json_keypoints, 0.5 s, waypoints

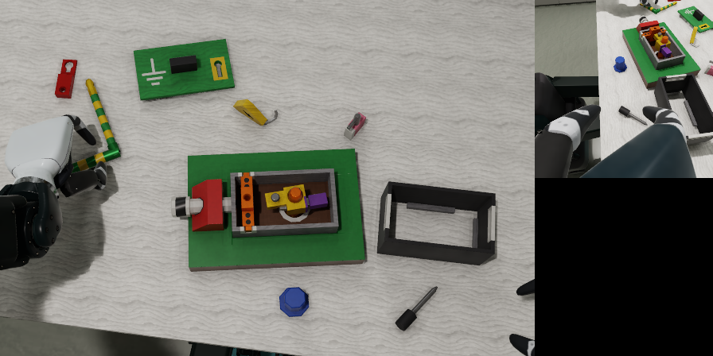R 352 -258 225, 8 79 -61, 99 -11 -1, 44, tips -6 60 201, 1 118 199, -12 80 139, -35 88 135, -57 99 133. L 535 295 47, 22 -44 -87, 87 49 -2, 29, tips -15 82 184, -7 164 173, 5 111 123, 28 117 119, 51 127 115. Camera 196 -3 1006, 33 5 -94, 14 -99 0
{"right": {"points": [342.4, -352.3, 298.7, 320.3, -254.4, 225.5, 383.9, -261.5, 224.8], "thumb": [-5.7, 60.2, 201.4], "index": [0.7, 118.3, 198.5], "middle": [-12.1, 80.1, 138.5], "ring": [-34.9, 88.4, 134.6], "little": [-57.3, 99.3, 133.4]}, "left": {"points": [507.8, 347.9, 151.1, 556.1, 306.6, 46.4, 513.3, 282.7, 47.6], "thumb": [-15.3, 81.8, 184.1], "index": [-7.0, 164.2, 172.9], "middle": [4.9, 111.1, 123.3], "ring": [28.0, 117.3, 118.8], "little": [51.3, 127.2, 115.1]}}

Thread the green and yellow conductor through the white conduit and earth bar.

{"right": {"points": [342.6, -352.2, 298.5, 317.3, -254.1, 225.3, 387.1, -261.9, 224.5], "thumb": [-5.7, 60.7, 201.4], "index": [0.7, 118.2, 198.5]}, "left": {"points": [511.1, 342.9, 123.6, 559.4, 301.3, 19.3, 518.3, 278.1, 20.2], "thumb": [-15.3, 81.7, 184.0]}}
